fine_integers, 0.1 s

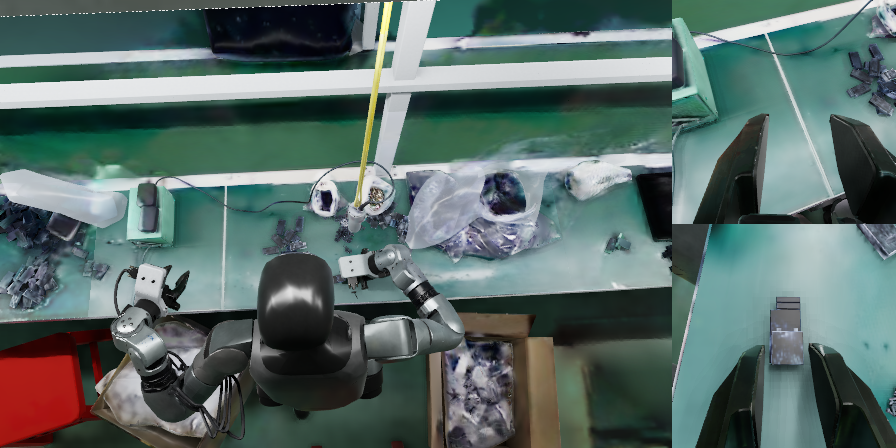R 172 -74 20, -11 66 -75, 99 15 -1, 23. L 153 286 196, 77 -28 -57, -33 -95 2, 35. Camera -46 -40 1170, 30 -1 -96, -2 -100 1
17238,-7395,2010,-16392,-19095,-6157,2303,15259,28622,19616,26085,-4205,13543,3523

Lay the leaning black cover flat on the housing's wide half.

17244,-7403,2012,-16307,-19149,-6122,3560,15259,28641,19615,26083,-4210,13530,3379
